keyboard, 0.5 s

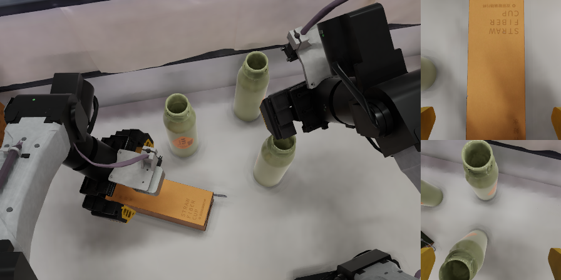R 140 553 267, -20 87 45, 91 -1 41, 93. L -125 692 172, 48 87 -13, -25 0 -97, 93. Camera 802, 0 94 34, 100 0 0

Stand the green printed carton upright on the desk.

R> d6 r3 w1 e1
